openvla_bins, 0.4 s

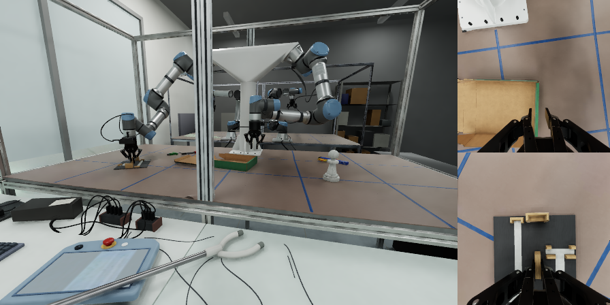R -648 62 1316, 0 98 20, -97 5 -22, 13. L 167 -34 1279, 0 98 20, 92 8 -38, 34. Camera 341, 0 -98 -20

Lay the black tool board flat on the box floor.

128 108 124 128 127 128 1 128 128 128 128 128 128 100
